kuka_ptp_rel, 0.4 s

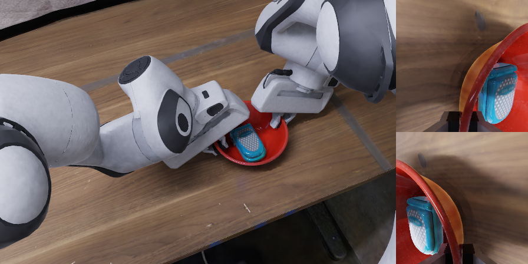R joints -12 34 -8 -118 31 121 -3, 475 -362 43, -25 49 -83, 1 -86 -51, 5. L joints -5 54 -38 -103 -7 152 25, 472 -215 42, -25 -48 -84, 1 -87 49, 5. Camera 22 29 883, 50 -22 -84, -40 -92 0

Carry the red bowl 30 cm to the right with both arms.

R: GRIP(3.5)
L: PTP_REL {A1 0.23, A2 0.08, A3 -0.19, A4 -0.16, A5 -0.12, A6 0.16, A7 0.39}
L: GRIP(3.1)
